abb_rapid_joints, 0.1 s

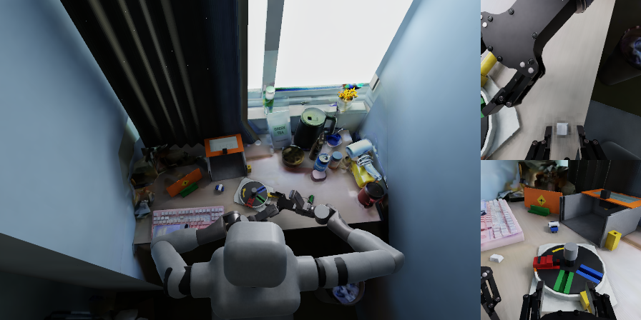R joints 17 65 -57 -98 46 -18 24, 390 -121 64, 44 86 -28, 89 -45 0, 57. L joints -36 27 76 -117 -58 62 21, 275 -95 29, 20 -55 -81, -94 -35 1, 33. Camera -105 27 1335, 50 -1 -87, -5 -100 -2
T_ROB_R: MoveAbsJ [17.0,65.2,-57.4,-97.7,45.6,-18.2,24.3], vmax, fine, tool0;
T_ROB_R: g_MoveTo 57.4;
T_ROB_L: MoveAbsJ [-35.6,26.7,75.6,-117.1,-58.3,61.6,21.0], vmax, fine, tool0;
T_ROB_L: g_MoveTo 33.1;

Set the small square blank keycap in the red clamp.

T_ROB_R: g_MoveTo 58.5;
T_ROB_L: MoveAbsJ [-38.0,26.3,79.0,-115.2,-59.8,59.3,22.6], vmax, fine, tool0;
T_ROB_L: g_MoveTo 34.2;
